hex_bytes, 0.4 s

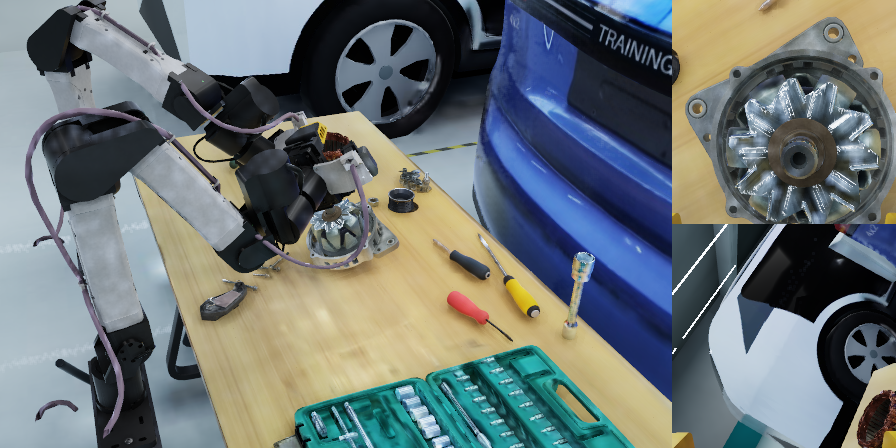R -6 485 1025, 37 -21 91, 52 86 -1, 59. L -53 594 1115, 73 65 19, -4 32 -95, 64. Camera 759, 0 52 86, 100 0 0

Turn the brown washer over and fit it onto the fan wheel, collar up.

8008008008008008005D97F57FF80880B7F68004E4
